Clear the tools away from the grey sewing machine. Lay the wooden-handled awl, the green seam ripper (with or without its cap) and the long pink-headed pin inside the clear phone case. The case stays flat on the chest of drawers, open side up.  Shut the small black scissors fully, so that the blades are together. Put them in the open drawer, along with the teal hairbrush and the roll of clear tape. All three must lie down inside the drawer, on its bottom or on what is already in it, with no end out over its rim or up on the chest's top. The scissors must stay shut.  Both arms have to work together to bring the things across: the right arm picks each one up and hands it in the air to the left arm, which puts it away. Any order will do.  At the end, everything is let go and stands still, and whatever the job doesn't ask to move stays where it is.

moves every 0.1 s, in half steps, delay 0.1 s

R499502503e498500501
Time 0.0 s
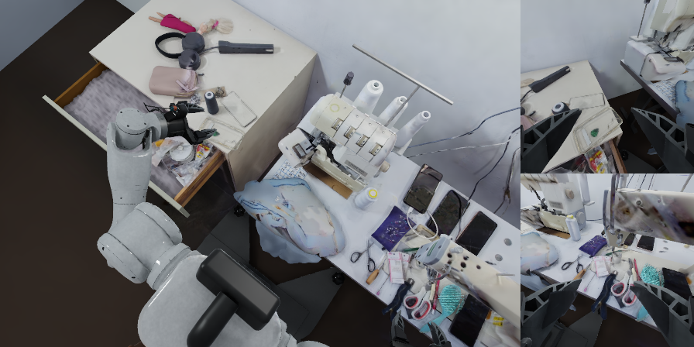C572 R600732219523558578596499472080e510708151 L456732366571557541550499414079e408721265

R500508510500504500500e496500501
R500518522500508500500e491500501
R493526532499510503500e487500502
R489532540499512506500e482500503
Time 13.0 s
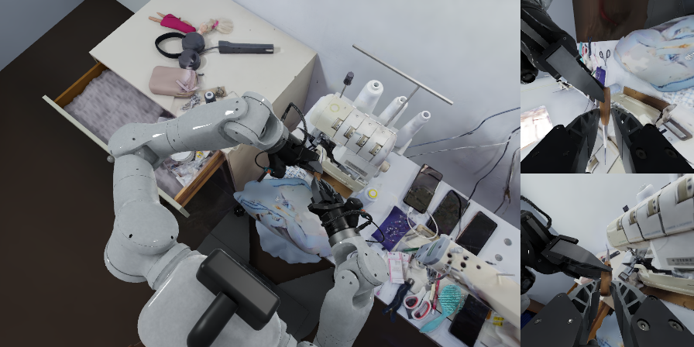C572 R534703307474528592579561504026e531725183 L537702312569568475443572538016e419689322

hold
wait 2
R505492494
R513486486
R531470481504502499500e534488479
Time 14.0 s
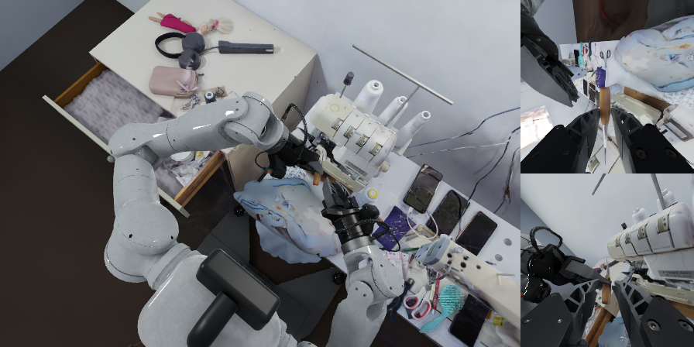C572 R543693304479519596578562505026e537722180 L537702312569568475443572538016e419689323

R604444506519530506500e528492498
R607436504515534504500e538490503
R605442500508536502500
R601436498510538500500
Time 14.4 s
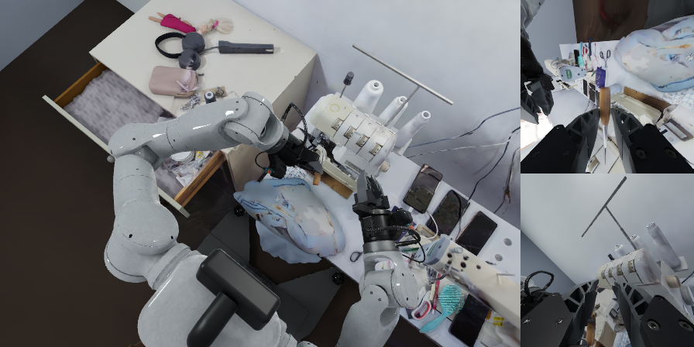C572 R565682305503508600575566493026e540722181 L537702312569568475443572538016e419689323

R597432496510538500500
R589434492507538500500e522502546
R584436491507538500500e524500549
R571442487504538499500
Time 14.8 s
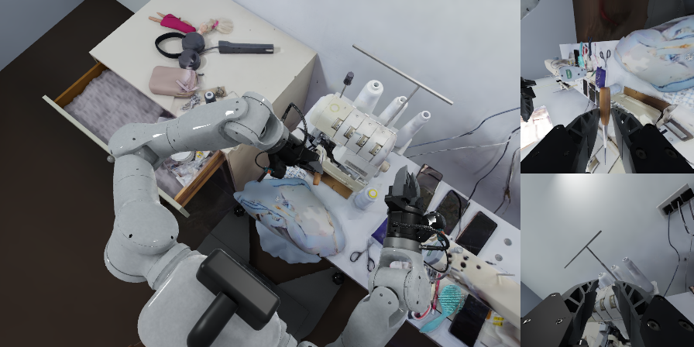C572 R583672304527504596571567477026e543722189 L537702312569568475443572538016e419689323

R562444484504538502500
R530460491506520501500
R506480498504504499500
R500496500
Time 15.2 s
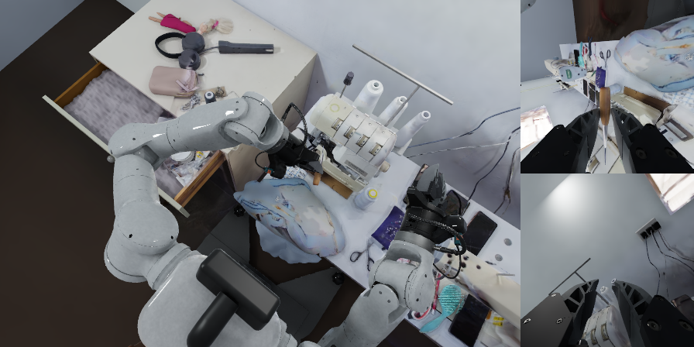C572 R592664301545502589565567465026e545722197 L537702312569568475443572538016e419689323

hold
R508522504495504503500e504498495
R522588511478512510500e517492476
R540678509454522518500e534480447
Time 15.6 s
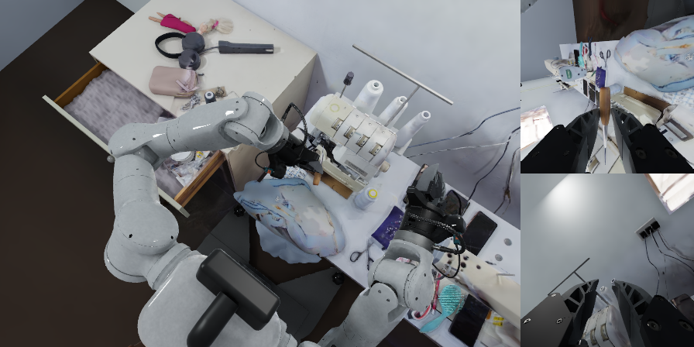C572 R594670302548508587561568459026e547721194 L537702312569568475443572538016e419689323

R549760483433532522500e544468426
R553806432422540520500e548458415
R529694443448524509500e528472446
R526686404446526506500e526468450
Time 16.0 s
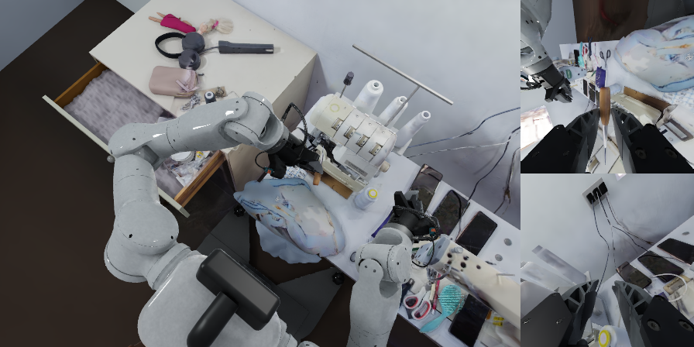C572 R603719294562549561540548422026e555715182 L537702312569568475443572538016e419689323

R536704348436538503500e533456443
R532704322432538501500e532452441
R519620373456524499500e521468464
R508548445483508500500e510486486
